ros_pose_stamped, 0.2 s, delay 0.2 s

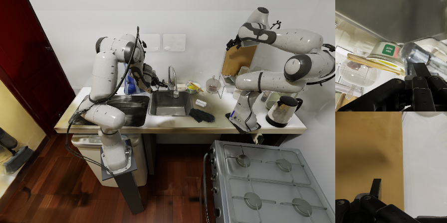R 353 -536 413, 50 -1 -86, 1 100 -1, 89. L 456 -22 118, 3 -81 -58, 93 23 -27, 2. Camera -657 363 908, 69 -25 -68, -34 -94 0
right_pose: {position: {x: 0.3525, y: -0.5355, z: 0.4131}, orientation: {x: 0.002, y: 0.965, z: -0.004, w: 0.261}}
right_gripper: {position: 0.0888}
left_pose: {position: {x: 0.4564, y: -0.0218, z: 0.1181}, orientation: {x: 0.500, y: 0.736, z: -0.369, w: 0.269}}
left_gripper: {position: 0.0017}

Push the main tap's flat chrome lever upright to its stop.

right_pose: {position: {x: 0.3525, y: -0.5355, z: 0.4132}, orientation: {x: 0.002, y: 0.965, z: -0.004, w: 0.261}}
left_pose: {position: {x: 0.4554, y: -0.0382, z: 0.1234}, orientation: {x: 0.496, y: 0.735, z: -0.373, w: 0.271}}
left_gripper: {position: 0.0013}
